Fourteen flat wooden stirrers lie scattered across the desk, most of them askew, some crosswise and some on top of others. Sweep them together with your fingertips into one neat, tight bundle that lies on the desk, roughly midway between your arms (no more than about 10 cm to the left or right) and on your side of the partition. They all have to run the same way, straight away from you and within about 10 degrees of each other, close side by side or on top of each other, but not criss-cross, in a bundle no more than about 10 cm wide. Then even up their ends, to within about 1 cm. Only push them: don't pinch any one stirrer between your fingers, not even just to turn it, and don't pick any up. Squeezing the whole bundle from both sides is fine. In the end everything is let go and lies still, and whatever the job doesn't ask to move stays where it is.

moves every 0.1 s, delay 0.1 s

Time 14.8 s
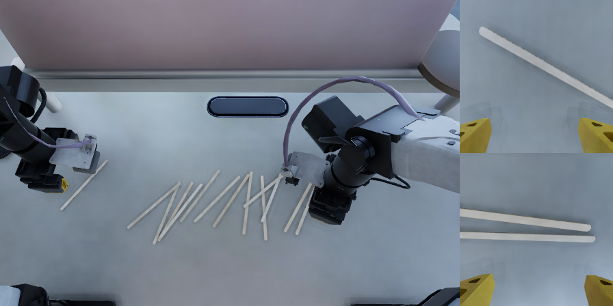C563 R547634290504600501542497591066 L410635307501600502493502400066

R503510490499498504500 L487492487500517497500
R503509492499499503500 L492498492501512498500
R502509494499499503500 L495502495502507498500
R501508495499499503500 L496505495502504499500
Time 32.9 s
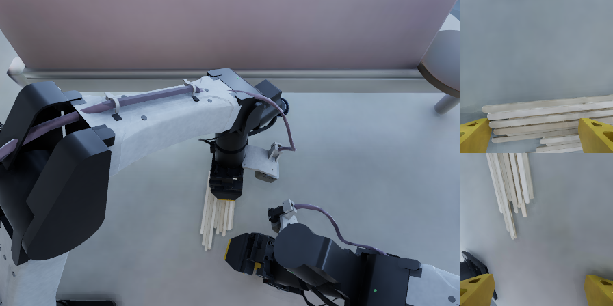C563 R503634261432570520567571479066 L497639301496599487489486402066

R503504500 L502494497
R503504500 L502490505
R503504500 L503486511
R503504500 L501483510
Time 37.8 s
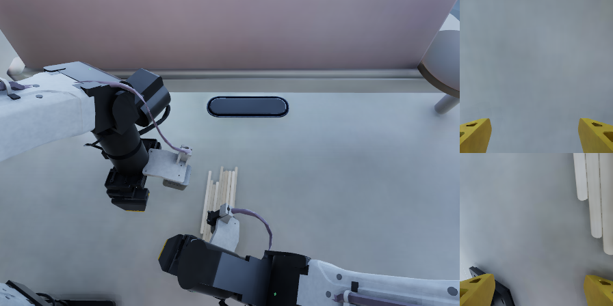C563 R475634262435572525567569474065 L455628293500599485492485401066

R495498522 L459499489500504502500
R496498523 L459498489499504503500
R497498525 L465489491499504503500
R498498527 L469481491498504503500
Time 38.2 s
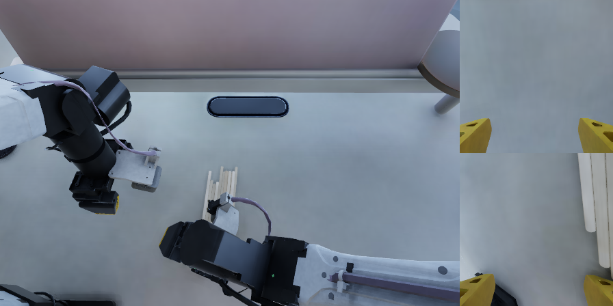C563 R475634267434571524566570473065 L443624292501599487492487401066

R498498522 L479485495498504503500
R498498522 L489493502501504502500
R498498522 L496500503500503502500
R498498526 L496502501
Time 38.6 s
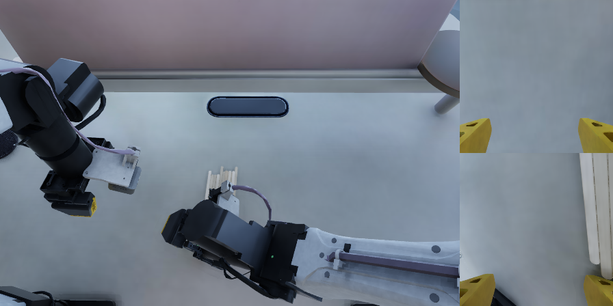C563 R475634272434571524566570473065 L437619290500599486490486401066

R498498525 L496502501
R498492507 L497502501
R499486488 L497502501
R509486476 L497502501
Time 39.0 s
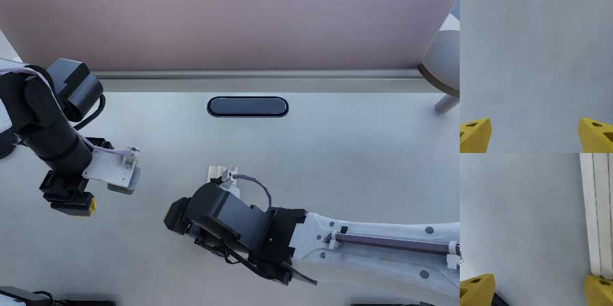C563 R476634277435572524567570473065 L437619290500599486489486402066

R518485470 L497503501
R517486478501501503500 L497503501
R511491493502502503500 L497503501
R506497505502502504500 L497503501
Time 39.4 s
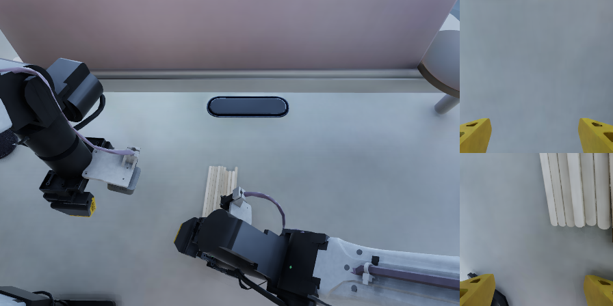C563 R482635268437574523569568474065 L437619290500599486489486402066

R504497514502501503500 L497502501
R504499520 L497502501
R504499525 L498502501
R502498525 L499503501
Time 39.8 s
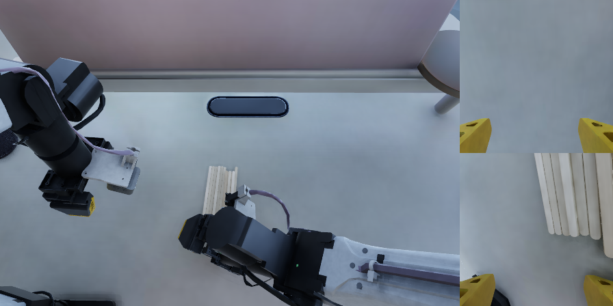C563 R483634270435572525567570473065 L437619290499599486489486402066

R500498524 L499503501
R499498525 L499503500
R498495507 L499503500
R496491489 L499503500
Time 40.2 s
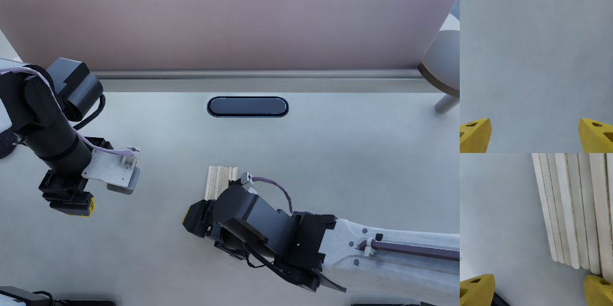C563 R484634276434571525566570473064 L436619290499599486489486402066

R507487485 L499503500
R519482486500498501500 L499503500
R528479493500498503500 L499502500
R530475499501497504500 L499502500
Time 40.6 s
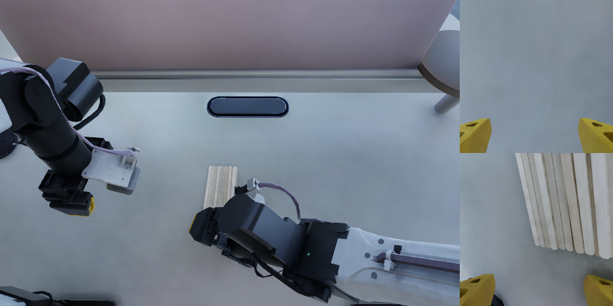C563 R490634272438574524569567474064 L436619290498599486489486402066

R529472503502497505500
R528472503502495505500
R527474501502494505500
R527475501503493505500
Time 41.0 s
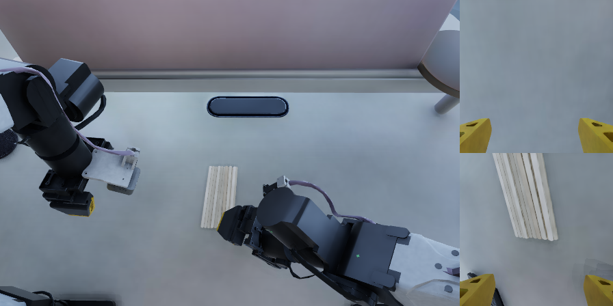C563 R502630272438575524570566472064 L436620290498599486489485402066

R515478500503494506500
R512479500503494506500
R513481499502494505500
R516482500502495504500
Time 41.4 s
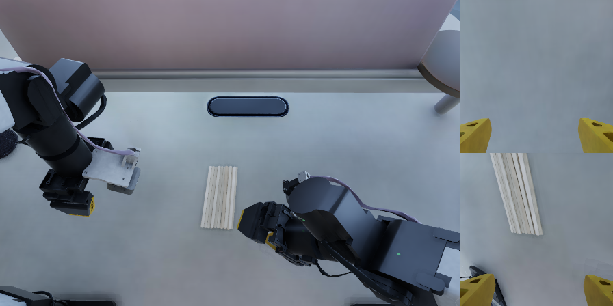C563 R510627272437575522570567473064 L436620290498599485489485402066

R509481501503494505500
R507483500503494505500
R506485500503495505500
R506485500503496505500
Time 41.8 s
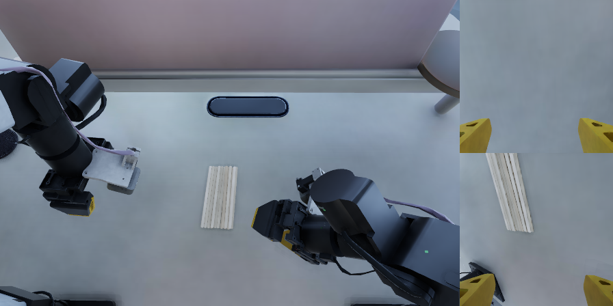C563 R515625272437574521570567474064 L436620290498599485489485402066

R505485500503496504500
R505485500503496504500
R505485501503496504500
R504485501503496505500
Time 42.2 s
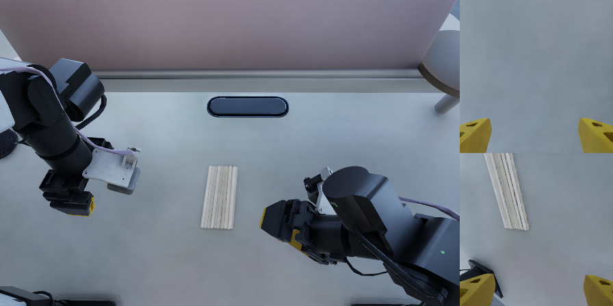C563 R518624271436574520570567475064 L436620290498599485489485402066

R501486501503496505500
R499487500503496504500
R498489499503497504500
R497488501503497504500
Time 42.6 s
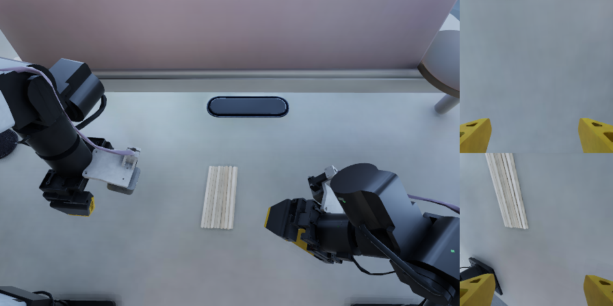C563 R520623271436574520570567476064 L436620290498599485489485402066

R497488501503498504500
R497488501503498504500
R497488501503498504500
R497488502503498504500
R497488501502498504500
R497489501502498504500
R497488501502498504500
R497489501502498504500
R497488502503498504500
R497489502502498504500
R497489502502498504500
R497489501503498504500
R497489502503498504500
R497489502503498504500
R497488502503498504500
R497488502503498504500
R497488502503498504500
R497488502503498504500
R497488502503498504500
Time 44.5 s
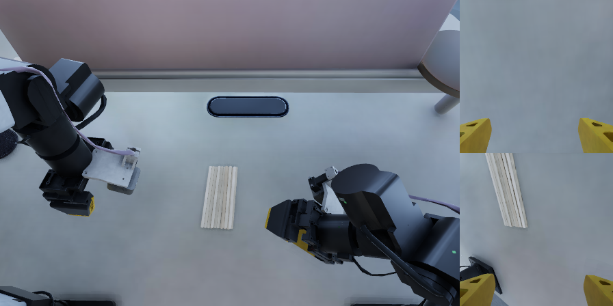C563 R520623271435574520570568476064 L436620290498599485489485402066

R497490502502498503500
R497492501501498502500
R497494501
R498494502
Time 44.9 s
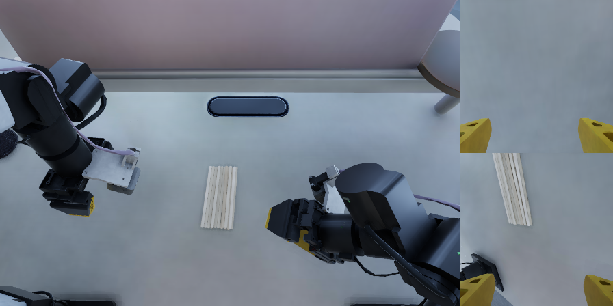C563 R520622271434572520569569478064 L436620290498599485489485402066

R498494503
R498494503
R497494502
R497494502
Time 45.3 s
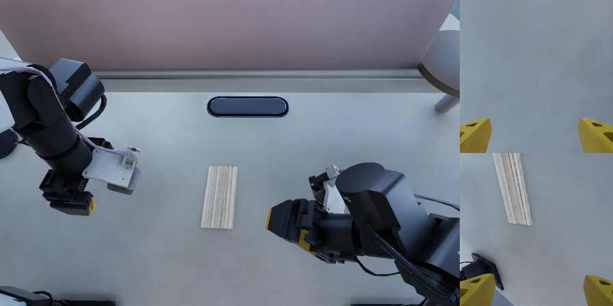C563 R520622271434572519569569478065 L436620290498599485489485402066

R498494503
R498494503
R497494502
R497494502
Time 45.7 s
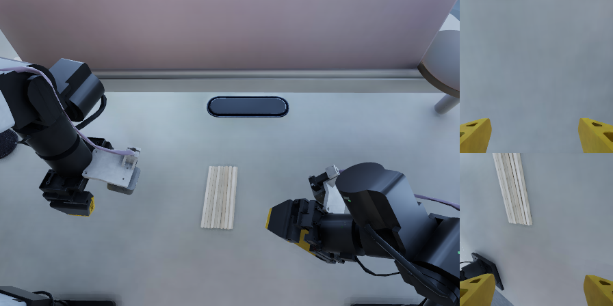C563 R520622271434572519569569478065 L436620290498599485489485402066

R497494503
R498494502
R497494502
R497494502
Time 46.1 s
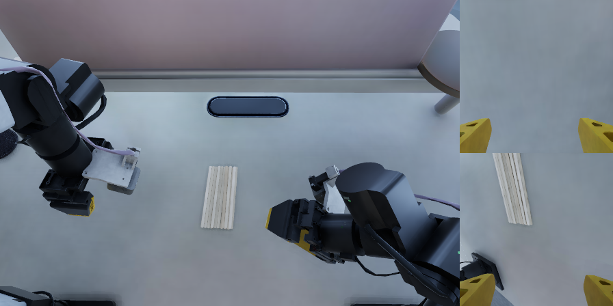C563 R520622271434572519569569478065 L436620290498599485489485402066

R497494503
R497494503
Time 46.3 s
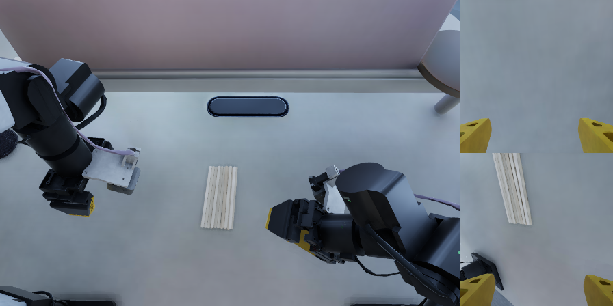C563 R520622271434572519569569478065 L436620290498599485489485402066

done
